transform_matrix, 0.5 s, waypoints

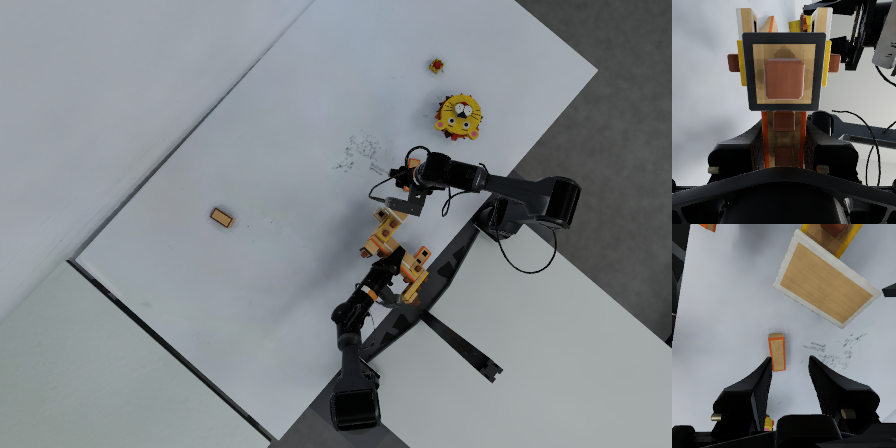R 247 -193 107, 11 5 -99, 88 46 12, 47. L 149 -32 104, 3 -94 -34, -12 -34 93, 31. Camera 284 52 1340, 3 -3 -100, -75 -66 0
right matrix: -0.467 0.878 0.106 0.247 0.884 0.465 0.049 -0.193 -0.006 0.116 -0.993 0.107; gripper: 0.047
left matrix: 0.993 -0.116 0.032 0.149 -0.009 -0.340 -0.940 -0.032 0.120 0.933 -0.338 0.104; gripper: 0.031

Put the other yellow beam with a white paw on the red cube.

right matrix: -0.491 0.871 0.013 0.238 0.871 0.491 0.003 -0.203 -0.004 0.013 -1.000 0.068; gripper: 0.049
left matrix: 0.993 -0.117 0.032 0.149 -0.009 -0.335 -0.942 -0.032 0.121 0.935 -0.334 0.104; gripper: 0.000
